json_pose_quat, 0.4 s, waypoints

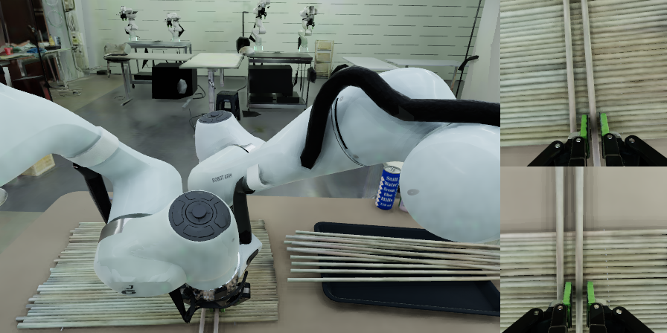R 572 59 25, 17 0 -99, 6 -100 1, 17. L 345 47 24, 39 2 -92, 5 -100 0, 17. Camera -89 -15 554, 89 0 -45, 1 -100 2
{"right": {"position": [0.572, 0.059, 0.025], "rotation": [0.002, 0.996, 0.028, 0.086], "gripper": 0.017}, "left": {"position": [0.345, 0.047, 0.024], "rotation": [0.006, -0.979, -0.022, -0.201], "gripper": 0.017}}

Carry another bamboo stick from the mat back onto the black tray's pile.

{"right": {"position": [0.573, 0.059, 0.025], "rotation": [0.001, 0.996, 0.024, 0.086], "gripper": 0.000}, "left": {"position": [0.346, 0.047, 0.024], "rotation": [0.006, -0.979, -0.023, -0.203], "gripper": 0.000}}
